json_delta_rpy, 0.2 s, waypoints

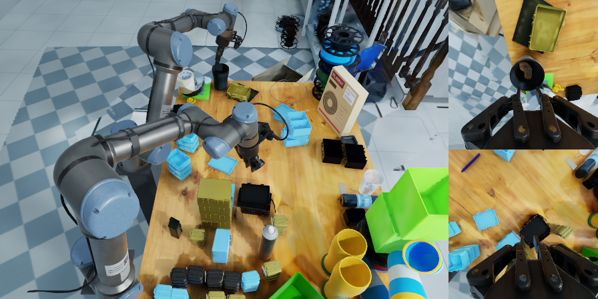R 531 58 231, 14 7 -99, 67 -74 4, 24. L 397 841 181, -22 4 -98, -20 -98 0, 36. Camera 426 -635 1159, 0 64 -77, 100 0 0

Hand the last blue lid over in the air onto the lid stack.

{"right": {"position": {"x": -11.6, "y": 80.0, "z": -68.0}, "rotation": {"roll": -1.8, "pitch": 3.2, "yaw": 8.3}, "grip": 0.27}, "left": {"position": {"x": 0.0, "y": 0.0, "z": 0.2}, "rotation": {"roll": 0.1, "pitch": -0.6, "yaw": 0.6}}}
